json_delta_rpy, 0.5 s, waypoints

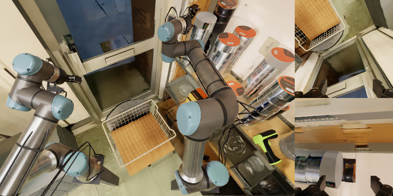R 757 -227 477, 78 -60 -17, 13 -11 99, 87. L 369 427 314, 47 1 -88, -3 100 0, 88. Camera -119 11 966, 54 1 -84, 6 -100 2

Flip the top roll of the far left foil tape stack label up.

{"right": {"position": {"x": 106.6, "y": -8.4, "z": -14.1}, "rotation": {"roll": -0.1, "pitch": 0.0, "yaw": 0.0}, "grip": 1.00}}
